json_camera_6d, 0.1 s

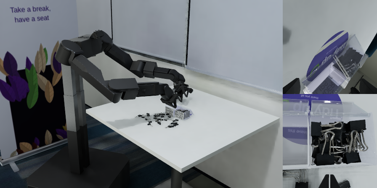R 211 79 1884, 50 68 54, 64 12 -76, 1. L 293 30 2087, 13 81 -57, 50 -56 -67, 60. Camera 802, 0 -94 -34
{"right": {"position": [0.211, 0.079, 1.884], "rotation": [0.579, -0.727, 0.370, 0.641, 0.125, -0.757], "gripper": 0.001}, "left": {"position": [0.293, 0.030, 2.087], "rotation": [0.858, 0.198, 0.475, 0.497, -0.555, -0.667], "gripper": 0.060}}

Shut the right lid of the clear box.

{"right": {"position": [0.197, 0.088, 1.896], "rotation": [0.587, -0.725, 0.360, 0.650, 0.157, -0.744], "gripper": 0.001}, "left": {"position": [0.293, 0.030, 2.087], "rotation": [0.858, 0.197, 0.475, 0.497, -0.555, -0.667], "gripper": 0.061}}
